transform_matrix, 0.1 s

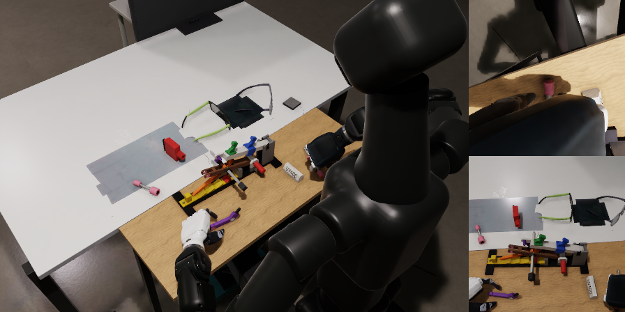R 294 -177 36, -2 -16 -99, 28 95 -16, 30, tips -31 83 170, -32 135 177, -33 99 117, -52 101 114, -69 103 109. L 322 182 19, 12 -71 -70, 95 -13 30, 34, tips -8 84 174, -7 138 185, 6 98 122, 25 101 123, 44 103 122. Camera -267 552 1054, 55 -39 -74, -58 -81 0
right matrix: -0.960 0.279 -0.019 0.294 0.278 0.947 -0.160 -0.177 -0.027 -0.159 -0.987 0.036; gripper: 0.030; thumb: -0.031 0.083 0.170; index: -0.032 0.135 0.177; middle: -0.033 0.099 0.117; ring: -0.052 0.101 0.114; little: -0.069 0.103 0.109
left matrix: 0.304 0.945 0.121 0.322 0.695 -0.133 -0.707 0.182 -0.652 0.298 -0.697 0.019; gripper: 0.034; thumb: -0.008 0.084 0.174; index: -0.007 0.138 0.185; middle: 0.006 0.098 0.122; ring: 0.025 0.101 0.123; little: 0.044 0.103 0.122

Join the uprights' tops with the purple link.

right matrix: -0.960 0.279 -0.018 0.294 0.278 0.947 -0.160 -0.177 -0.027 -0.159 -0.987 0.037; gripper: 0.036; thumb: -0.031 0.084 0.170
left matrix: 0.304 0.945 0.125 0.323 0.694 -0.130 -0.709 0.177 -0.653 0.302 -0.694 0.013; gripper: 0.032
